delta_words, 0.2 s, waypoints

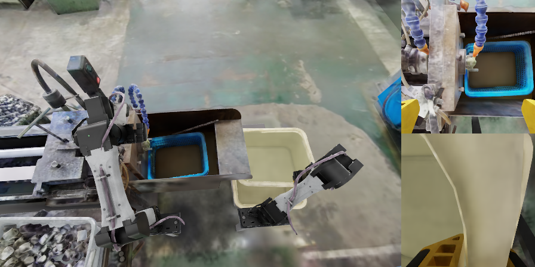R 480 1087 282, 1 99 11, -3 11 -99, 4. L -266 643 346, -3 87 50, 100 -1 8, 94. Camera 1397, -1 88 47, 100 1 0

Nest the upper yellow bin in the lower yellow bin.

R left 3 up 12 near 25 tipaway 5 ccw 2 tipleft 1 close 4 L right 0
